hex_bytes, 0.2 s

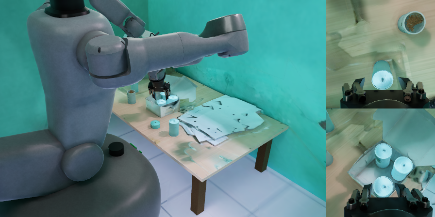R -12 673 1244, 8 86 50, 99 -1 -15, 46. L -154 691 1488, -7 99 16, -90 1 -44, 69. Camera 755, 0 50 86, 100 1 0

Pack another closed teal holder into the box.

8258017AE80080080087E8018017F98008008004B2
